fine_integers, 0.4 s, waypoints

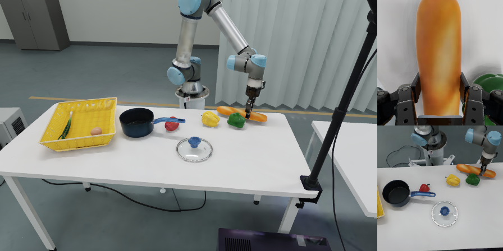R 145 485 36, 10 2 -99, 97 20 11, 52. Camera 1254 875 720, -67 -48 -56, -58 81 0
14472,48512,3649,19444,23752,1231,5224

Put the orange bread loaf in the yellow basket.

14947,47437,11442,19550,23683,1264,1178
